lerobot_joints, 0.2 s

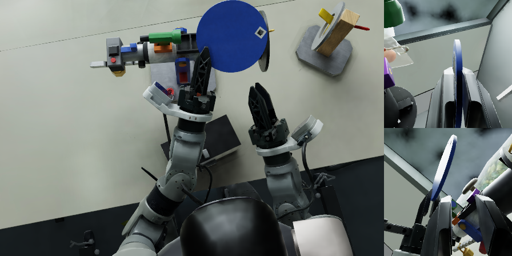R joints 20 -7 16 -45 57 -6 3, 263 -110 220, 91 13 38, 39 -50 -77, 22. L joints -25 3 -37 -20 -84 -21 8, 331 -32 268, 81 -35 47, -47 10 88, 5. Camera 77 42 933, 20 -4 -98, -21 -98 0
{"right_j1.pos": 19.9, "right_j2.pos": -6.9, "right_j3.pos": 16.0, "right_j4.pos": -45.1, "right_j5.pos": 56.8, "right_j6.pos": -5.7, "right_j7.pos": 3.2, "right_grip.pos": 26, "left_j1.pos": -24.9, "left_j2.pos": 2.7, "left_j3.pos": -37.1, "left_j4.pos": -19.7, "left_j5.pos": -83.5, "left_j6.pos": -21.2, "left_j7.pos": 8.0, "left_grip.pos": 6}

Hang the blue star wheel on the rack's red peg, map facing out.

{"right_j1.pos": 17.7, "right_j2.pos": -5.0, "right_j3.pos": 17.4, "right_j4.pos": -44.6, "right_j5.pos": 64.6, "right_j6.pos": -5.6, "right_j7.pos": 6.1, "right_grip.pos": 26, "left_j1.pos": -24.9, "left_j2.pos": 2.7, "left_j3.pos": -37.1, "left_j4.pos": -19.7, "left_j5.pos": -83.5, "left_j6.pos": -21.2, "left_j7.pos": 8.0, "left_grip.pos": 0}
